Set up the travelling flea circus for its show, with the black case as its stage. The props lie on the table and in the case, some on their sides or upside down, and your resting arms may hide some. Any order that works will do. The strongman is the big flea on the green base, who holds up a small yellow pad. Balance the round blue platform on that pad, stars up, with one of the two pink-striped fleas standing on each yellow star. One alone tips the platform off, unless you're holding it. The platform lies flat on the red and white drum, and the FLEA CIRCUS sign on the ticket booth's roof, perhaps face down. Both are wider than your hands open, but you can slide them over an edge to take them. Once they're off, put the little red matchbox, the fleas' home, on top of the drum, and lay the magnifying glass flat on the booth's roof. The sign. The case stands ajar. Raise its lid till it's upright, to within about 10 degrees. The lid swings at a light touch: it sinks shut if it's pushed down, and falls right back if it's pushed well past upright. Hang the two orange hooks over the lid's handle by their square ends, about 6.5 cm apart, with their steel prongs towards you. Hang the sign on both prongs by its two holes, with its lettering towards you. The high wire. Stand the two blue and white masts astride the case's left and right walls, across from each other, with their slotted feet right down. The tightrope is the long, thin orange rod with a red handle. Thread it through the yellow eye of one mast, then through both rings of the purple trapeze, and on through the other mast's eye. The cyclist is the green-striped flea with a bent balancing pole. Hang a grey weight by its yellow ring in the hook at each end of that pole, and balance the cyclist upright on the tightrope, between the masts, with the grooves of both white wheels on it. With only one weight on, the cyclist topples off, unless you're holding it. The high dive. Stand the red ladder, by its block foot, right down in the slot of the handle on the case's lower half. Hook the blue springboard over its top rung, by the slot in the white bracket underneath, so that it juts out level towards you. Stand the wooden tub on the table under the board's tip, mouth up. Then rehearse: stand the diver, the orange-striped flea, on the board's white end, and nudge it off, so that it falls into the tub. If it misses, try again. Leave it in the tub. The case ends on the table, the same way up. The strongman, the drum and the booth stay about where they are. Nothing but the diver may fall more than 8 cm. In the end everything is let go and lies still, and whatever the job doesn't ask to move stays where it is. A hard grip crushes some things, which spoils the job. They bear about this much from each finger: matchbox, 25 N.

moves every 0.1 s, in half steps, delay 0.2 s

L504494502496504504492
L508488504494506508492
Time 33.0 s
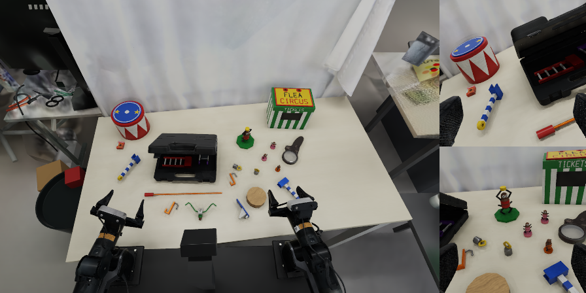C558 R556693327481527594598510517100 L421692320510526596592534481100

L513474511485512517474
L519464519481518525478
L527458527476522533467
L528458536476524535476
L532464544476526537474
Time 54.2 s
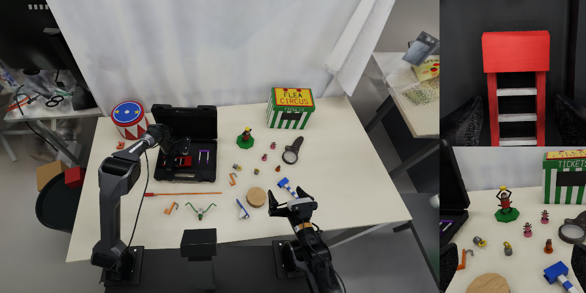C558 R556693327481527594598510517100 L452735377516599499496499400064

L502502498500500500488
L500502498500498500491
L500502498500498500491
L500502498500500500491
hold
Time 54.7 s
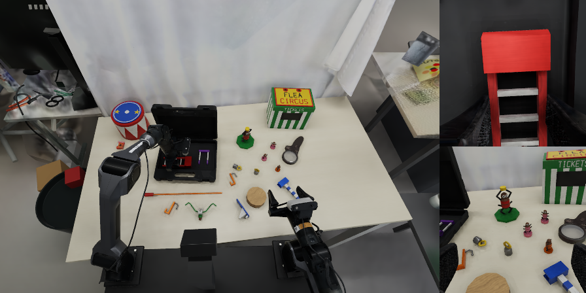C558 R556693327481527594598510517100 L452735377517599499495500400048

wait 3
L500494498
L500486500
L500466498
L500448500
L494430500500498500490
L490414505504496500490
L462420502506486500490
L436432495506478500490
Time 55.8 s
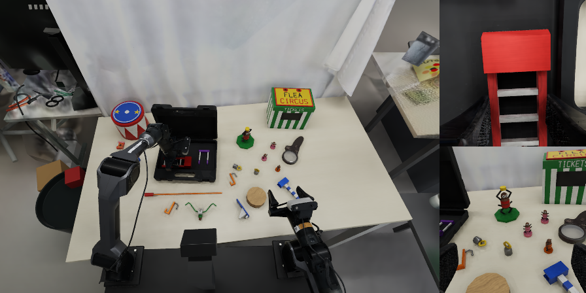C558 R556693327481527594598510517100 L452731375517599497496497400048

L434450492504478500490
L425464486502474500490
L423468480504470500490
L415470477506466500490
L436472491506474500490
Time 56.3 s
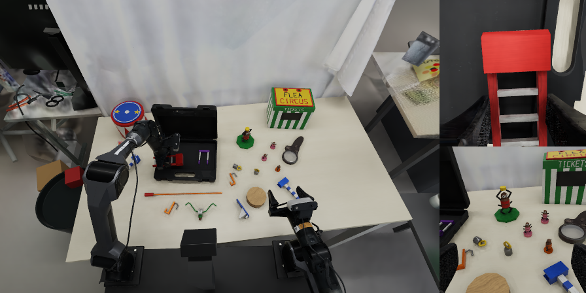C558 R556693327481527594598510517100 L442723372517599498508497400048

L439472487506474498490
L435474476506472498490
L426476466506466498490
L445476479508474500490
L449478475508474500490
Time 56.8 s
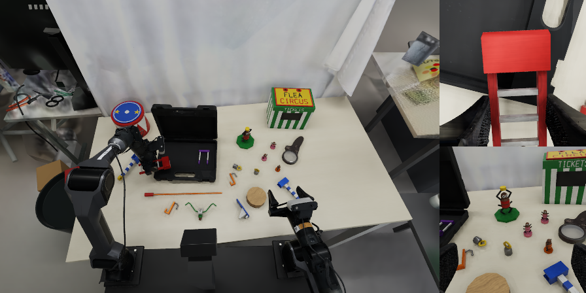C558 R556693327481527594598510517100 L429721364517599501527496404048

L444480467508472500490
L434482456506466500490
L433484450506464500490
L437486447506462500490
L443488447506464500490
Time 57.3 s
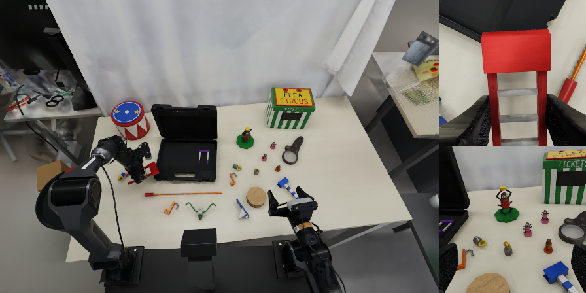C558 R556693327481527594598510517100 L418721355516599504545497411048

L447494445506462500490
L447498443506460500490
L455498449506464500490
L454508459506464502490
L456514470506464502490
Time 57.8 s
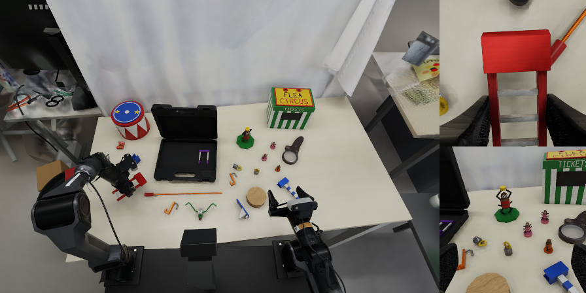C558 R556693327481527594598510517100 L408722340514599508566497425048

L457516478506466502490
L463514486508472502490
L468512494508478502490
L474510499506482502490
L478508503506486502490
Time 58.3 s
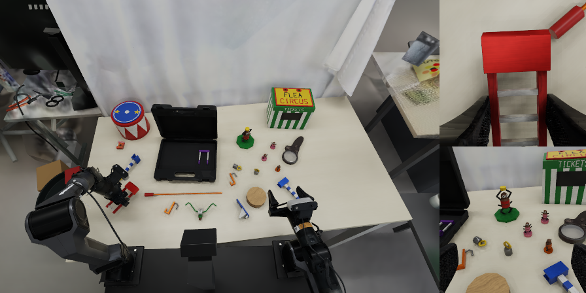C558 R556693327481527594598510517100 L401727332512599511580497440048

L484504505504490502490
L488506505504494500490
L488508505
L490512505
L490510507
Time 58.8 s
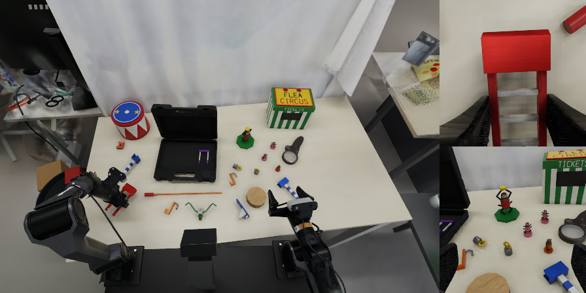C558 R556693327481527594598510517100 L399730331510599514584499446048

L490508507
L490504507
L492500508
L492498506
L492496506
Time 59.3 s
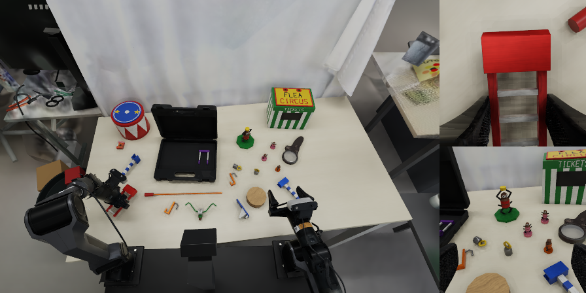C558 R556693327481527594598510517100 L399732331511598514584499446048

L492496506
L492496506
L494496506
L494496508
L496496506
L496496506
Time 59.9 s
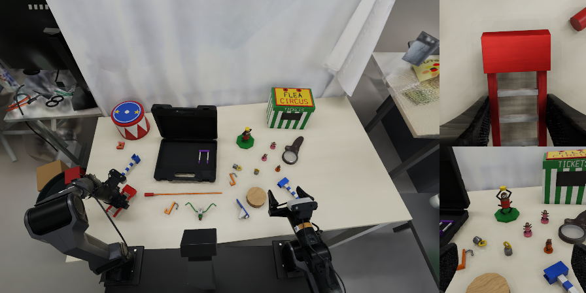C558 R556693327481527594598510517100 L398733331510598514585499447048

L498498504
hold
hold
hold
hold
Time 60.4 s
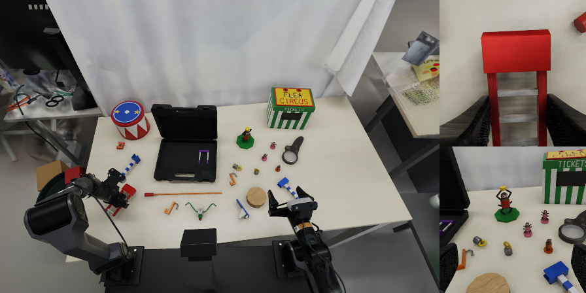C558 R556693327481527594598510517100 L398732332510598515585499447048

L500504500498500502490
L500508502498502502490
L500516500
L498522502498504502490
L498520502
L500516500
L502510500
L502506498
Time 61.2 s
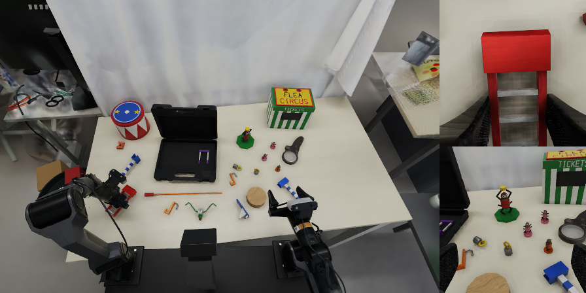C558 R556693327481527594598510517100 L397735332510599513584499446048

L504504496500500502514
L504504496500500500506
L504504496
L504504494
L504504494
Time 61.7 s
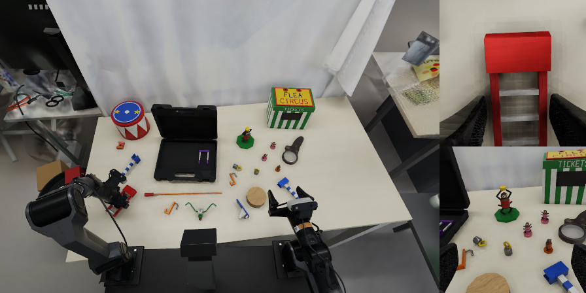C558 R556693327481527594598510517100 L397736333509599514584500446055

L504504494
L504502496
L502502498498502500506
L500500498500500500506
hold
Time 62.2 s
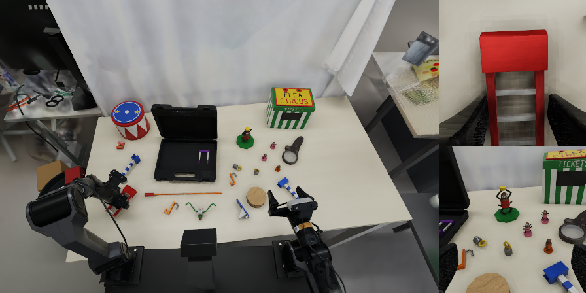C558 R556693327481527594598510517100 L397736332509599514584500446055

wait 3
L498494500
L498490500
L496472496
L494454496
L494446494
L492444496
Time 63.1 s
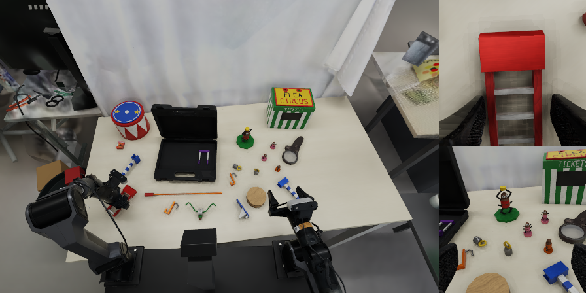C558 R556693327481527594598510517100 L398735332509599514584500445059

L492460498
L492474500
L494486502
L494488504
L494488506
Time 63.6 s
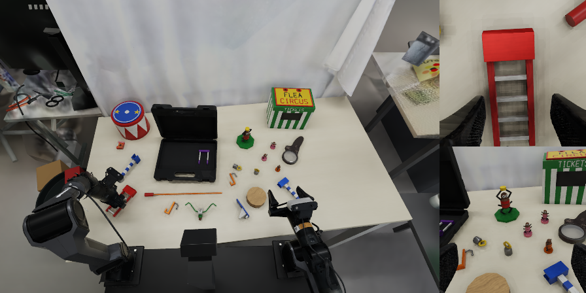C558 R556693327481527594598510517100 L397728330510599513583499445059

L494488506
L494492504
L496496502
hold
hold
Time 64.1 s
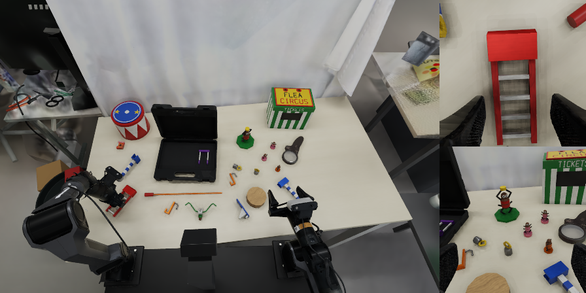C558 R556693327481527594598510517100 L397727331509599514584500445059

hold
L518498497
L536498492500498500500
L561498485500494500493
L579502476498492498493
L585502475498492498500
L585502477500490500493
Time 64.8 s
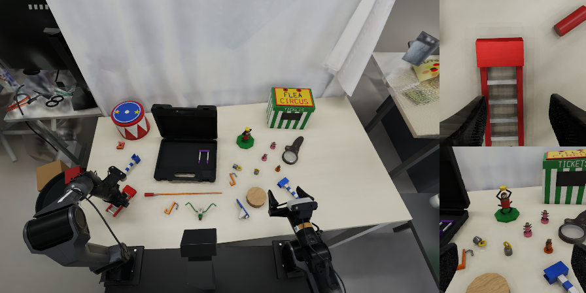C558 R556693327481527594598510517100 L402725330509599514585500447055

L585500479500490500493
L585500479502490500500
L563502483502492500500
L563502483502492498495
L571502482500492498495
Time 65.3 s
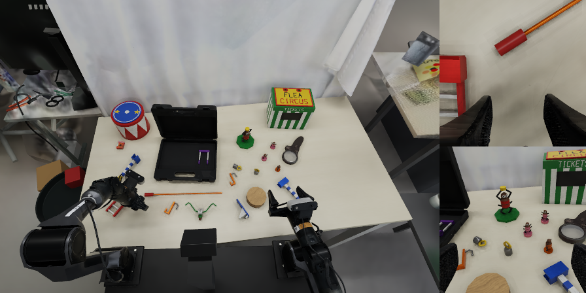C558 R556693327481527594598510517100 L420724326508599514588500452047

L577500480500490498500
L559502483502492500500
L551502485502492500500
L547502488
L545502488
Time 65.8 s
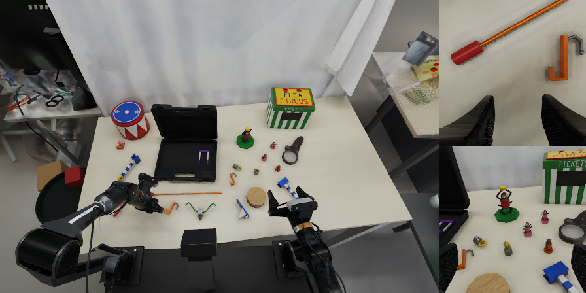C558 R556693327481527594598510517100 L433723322507599514591499457042

L538500492502496498500
L532500498
L528500500
L526500499
L520502501
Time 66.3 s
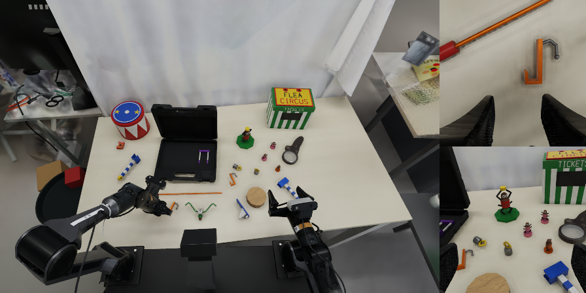C558 R556693327481527594598510517100 L440723320507599515592500461042

L518504501500500500500
L518504499
L520504497
L516504497
L510506497
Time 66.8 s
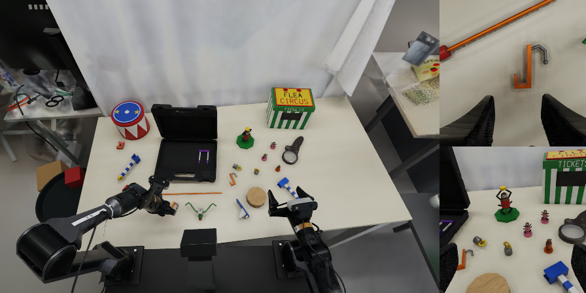C558 R556693327481527594598510517100 L444722320507598516592500462042

L504508498
L502508498
L502506498
L504506498
L504506498
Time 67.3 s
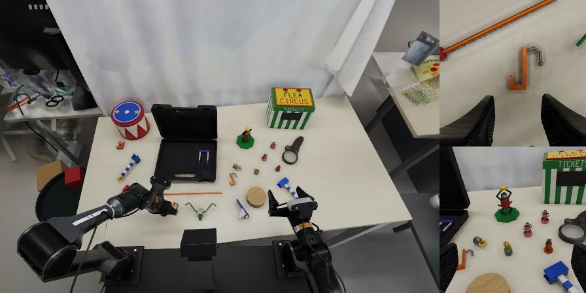C558 R556693327481527594598510517100 L445722320507598516593500462042

L502504500
hold
hold
hold
L502508504
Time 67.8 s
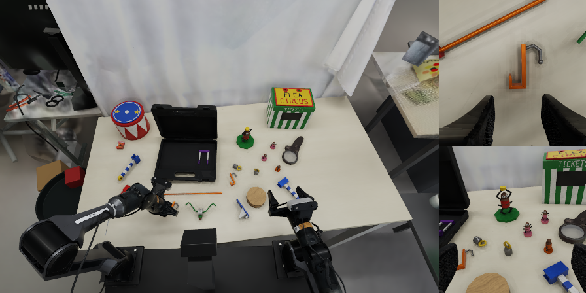C558 R556693327481527594598510517100 L445723319506599515592500461042

L502516504
L504534506
L502546504
L498540500
L498536500
L498534500
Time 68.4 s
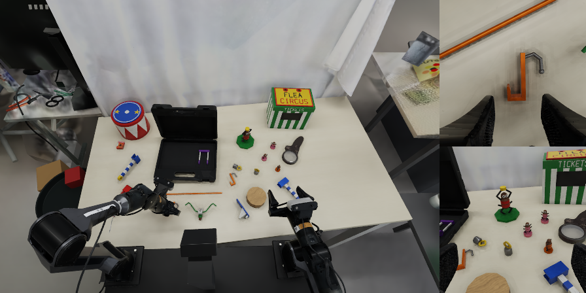C558 R556693327481527594598510517100 L446728321507598516592500461042

L496532498
L494528496
L494524496
L494522496
L494520496
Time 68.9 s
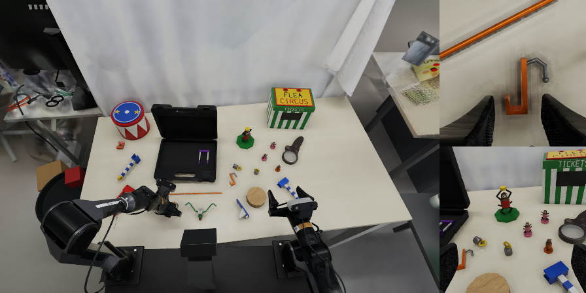C558 R556693327481527594598510517100 L447734322507598516592500460042

L494520496
L494520496
L494514494
L492510494
L492506492
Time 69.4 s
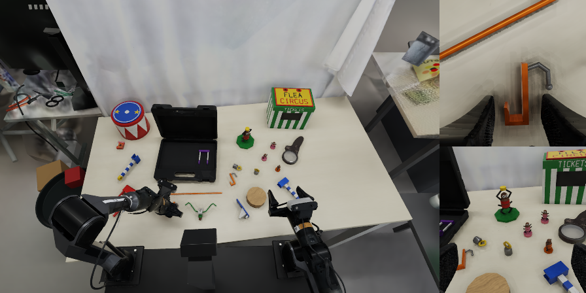C558 R556693327481527594598510517100 L447737323507598516592500460042

L492506492
L492504492500498500469
L490504491500498500469
L492504494500498500484
L494502496500500502491
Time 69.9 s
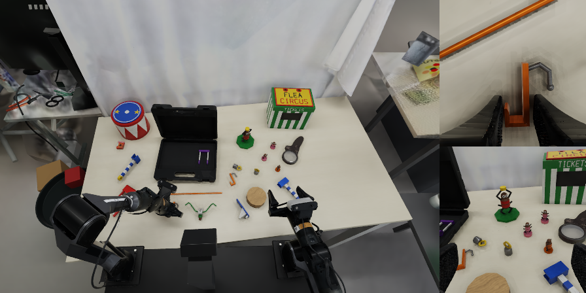C558 R556693327481527594598510517100 L447738322507598517592500460024

L496502494498500502491
L496502494498500502491
L496502494
L496502496
L496502496
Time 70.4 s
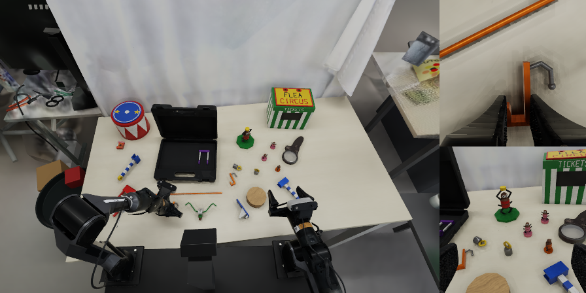C558 R556693327481527594598510517100 L447738322507598517592500461021

L496502496
L496502496
L498502496
L498502496
hold
R496496502500496494491 L498492498
R492492504503494490491 L498484498
R493476514507492478475 L498464498
R495458522514490467479 L504446504
R487438527524484461468 L509430511504500496490
R478428531528480457477 L513422517506500494490
R463448522520472459475 L517412525509500490490
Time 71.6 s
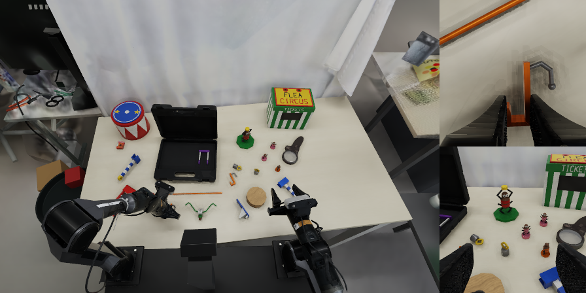C558 R556691329480528594598499521067 L444734319504599513592502460021

R453470514510468458484 L516404529509502486490
R464486506504476470492 L515426527509500488490
R471480510509482474500 L514424533509502484490
R471468514517484477500 L514416539511502481490
R467456518521480477500 L518402547511504477490
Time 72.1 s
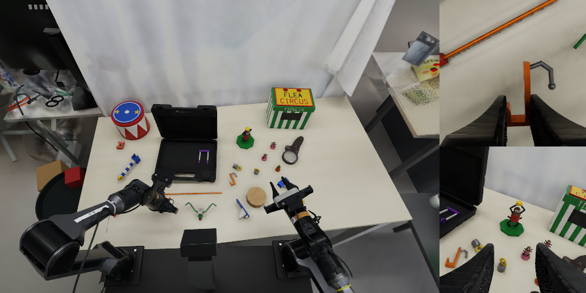C558 R549685332471526592590474536036 L445720321507599514591499459021

R465460518519480473500 L525400551513506475490
R465472518516480469500 L531402552513506475490
R467482518512480469500 L533408550515506475490
R465486516512480469500 L547418555517508475490
R461486514512478471500 L561428557517508475490
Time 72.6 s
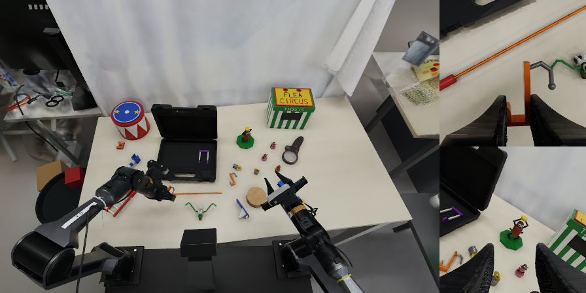C558 R543681335464524590579456543036 L448706328521596516590488457021

R459488512512476471500 L571436562517508473490
R451482515516474469500 L575444562517508475490
R447476519522472465500 L577446564519508475490
R441470523528470463500 L557454553517506481490
R439470525530470464500 L540464538515504487490
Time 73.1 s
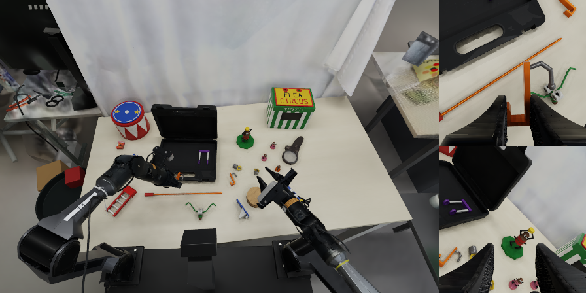C558 R536680338456528586561439551036 L459696337536591521585478451021

R435474525530470464500 L523472525511502491490
R433478524530472466500 L517474521510500493490
R431482522530472468500 L515474521510500493490
R431484520530472468500 L513474521510498495490
R429488518532470470500 L513474521510498495490
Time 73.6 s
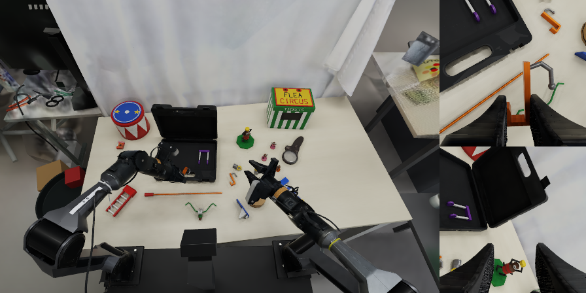C558 R523677342445527579529417548036 L463694340541589522582475449021

R425492516532470470500 L511474521510498495490
R421496514532468472500 L509480517508500496490
R419498510534468470500 L505488510
R419500508533468474500 L504494504
R418502504535468474500
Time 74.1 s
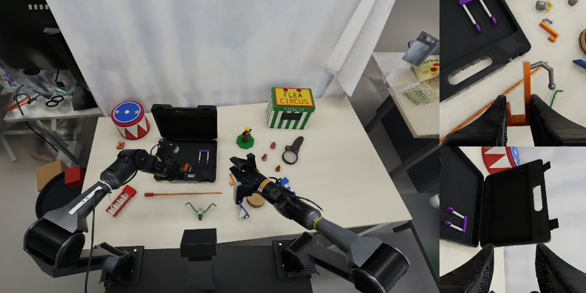C558 R508678345435527571499406535036 L465692343542587525582476448021

R418508500535468476500
R422510498535468476500
R444504497527476483500
R452502495523480487500
R454502496521482491500
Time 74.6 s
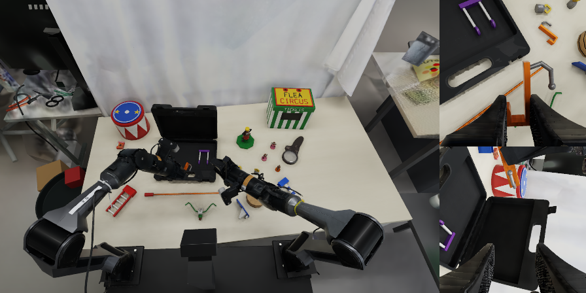C558 R493682346426527561476404513036 L465691343542587526582476448021

R456504496519484491500
R462502496516486493500
R470500496514488495500
R474498497512490497500
R476498497510490497500
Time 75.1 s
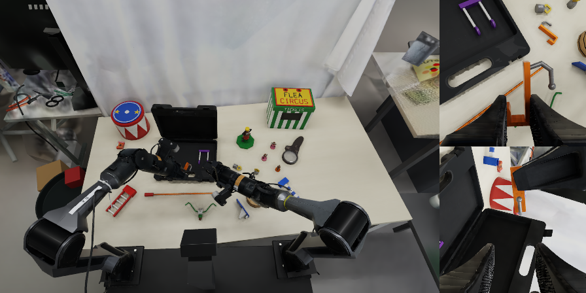C558 R486685345422527556467405500036 L465691343542587526582476448021

R476498497510490497500
R476498495510490497500
R476498495510492499500
R480496497508494500500
R486492499506494500500
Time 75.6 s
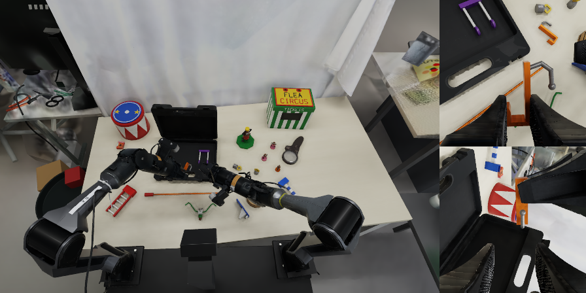C558 R483686344420527553464407493036 L465691343542587526582476448021

R492490502
R494490502
R494494500
R494492500
R496494502
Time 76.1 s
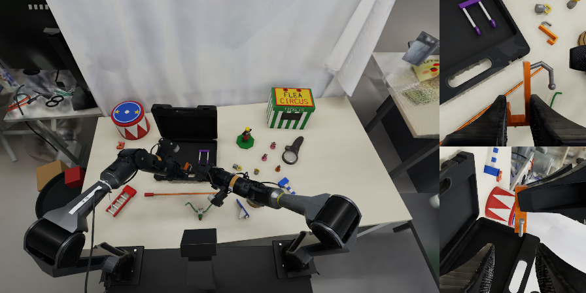C558 R481686344419527552463408490036 L465691343542587526582476448021

R498496502
hold
hold
hold
hold
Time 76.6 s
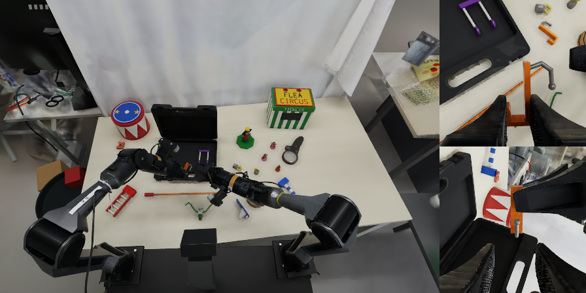C558 R480685344418526551464407489036 L465691343542587526582476448021

R492500504
R486502507
R473506515
R467508518502502500500
R471506516
R477504515
R481502513
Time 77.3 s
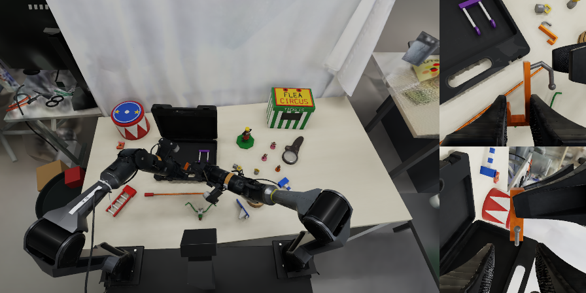C558 R476687346418526551464407489036 L465691343542587526582476448021

R481502511
R488502507
R490502507
R488502507
R485502509
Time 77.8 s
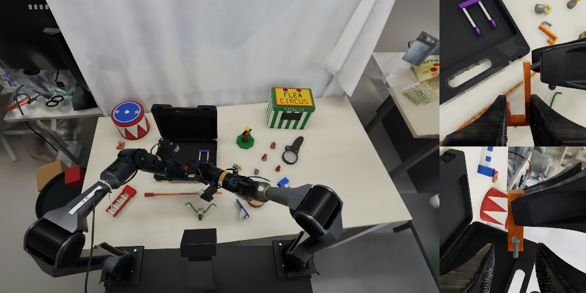C558 R472688348418525552464407489036 L465691343542587526582476448021

R490502507
R494502506
R496502504
hold
hold
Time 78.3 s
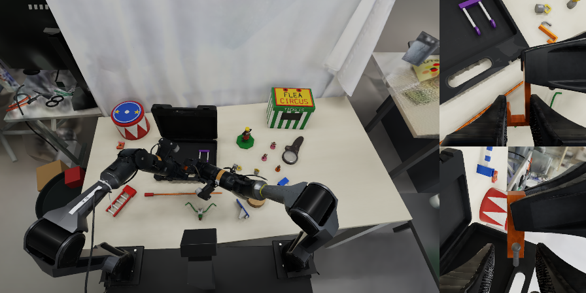C558 R470688350418525552464407489036 L465691343542587526582476448021

hold
hold
R500498500500500502471
R500498500500500502471
R500498500500500502485
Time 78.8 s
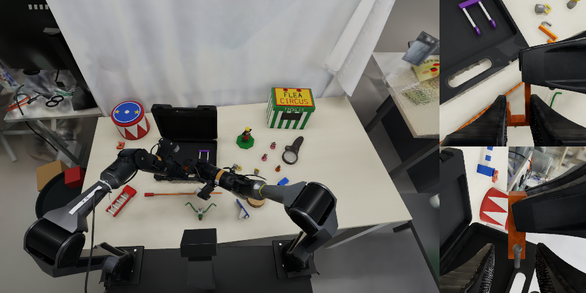C558 R470688350418525552464407489029 L465691343542587526582476448021

R500500500500500500494
R500500500500500500494
R500500500500500500494
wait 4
L500500500500500500514
hold
L500500500500500500496
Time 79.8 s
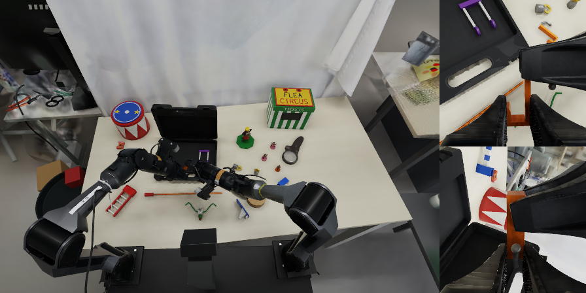C558 R470688350418525552465407489013 L465691343542587526582476448022

L500500500500500500491
hold
hold
hold
hold
